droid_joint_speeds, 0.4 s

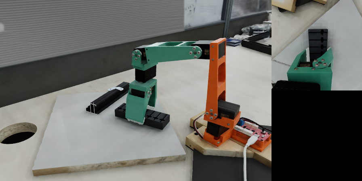R joints 24 1 5 78 105, 149 -49 36, 0 -2 -100, 30 95 -2, 37. Camera 53 400 298, 22 -88 -42, -97 -23 -1

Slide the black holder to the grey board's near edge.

[0.00, 0.05, 0.11, -0.16, 0.00, 0.76]
